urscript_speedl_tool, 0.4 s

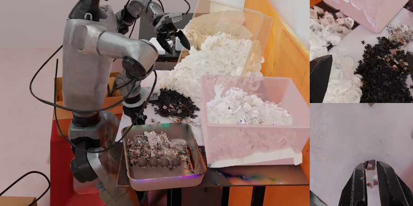R -47 686 1105, 17 97 16, 71 -1 -71, 10. L 80 528 1333, 51 53 -68, -79 -2 -61, 70. Camera 698, 0 48 88, 100 0 0

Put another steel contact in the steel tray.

speedl(in_tool([0.008, -0.003, -0.024, 0.01, 0.01, -0.02]), a=5) # right
rq_move(255) # right
speedl(in_tool([0.000, 0.000, 0.000, 0.00, 0.00, 0.00]), a=5) # left
rq_move(36) # left
